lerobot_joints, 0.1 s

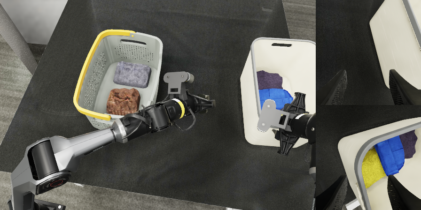R joints -8 71 -74 6 67 -92, 314 -364 264, 47 2 -88, 87 -18 46, 49. L joints -53 117 -106 28 34 -73, 376 -136 241, 62 -51 -60, -19 -84 51, 50. Camera -15 -58 922, 46 6 -89, 12 -99 0
{"right_j1.pos": -7.7, "right_j2.pos": 71.1, "right_j3.pos": -74.5, "right_j4.pos": 5.7, "right_j5.pos": 67.1, "right_j6.pos": -92.1, "right_grip.pos": 46, "left_j1.pos": -52.5, "left_j2.pos": 117.3, "left_j3.pos": -106.3, "left_j4.pos": 28.4, "left_j5.pos": 33.5, "left_j6.pos": -73.3, "left_grip.pos": 47}

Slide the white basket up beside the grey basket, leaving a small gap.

{"right_j1.pos": -13.7, "right_j2.pos": 71.5, "right_j3.pos": -74.4, "right_j4.pos": 8.8, "right_j5.pos": 68.8, "right_j6.pos": -104.4, "right_grip.pos": 47, "left_j1.pos": -54.2, "left_j2.pos": 120.6, "left_j3.pos": -112.4, "left_j4.pos": 33.0, "left_j5.pos": 35.9, "left_j6.pos": -81.5, "left_grip.pos": 47}
